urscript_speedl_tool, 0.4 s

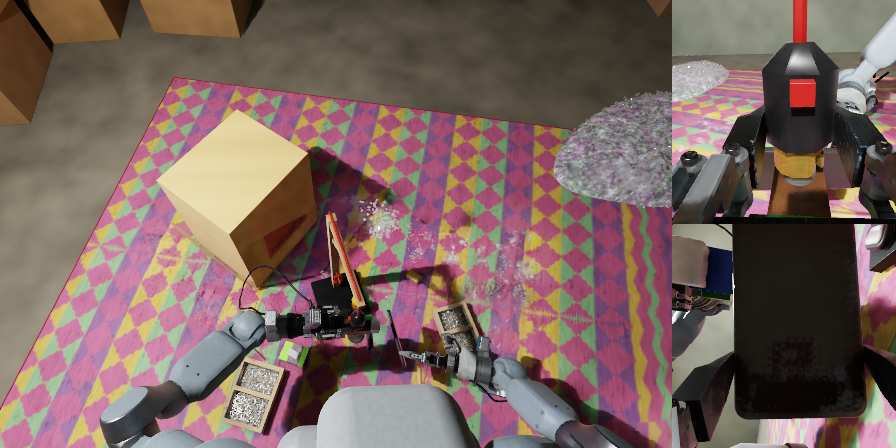R 159 1287 272, -97 10 22, 15 97 21, 82. L 33 1140 327, 100 1 8, 8 1 -100, 38. Camera 1476, -2 88 48, 100 2 0

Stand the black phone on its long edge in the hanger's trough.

speedl(in_tool([0.023, -0.044, 0.064, 0.17, 0.43, 0.54]), a=5) # right
rq_move(151) # right
speedl(in_tool([0.000, 0.000, 0.000, 0.00, 0.00, 0.00]), a=5) # left
rq_move(255) # left
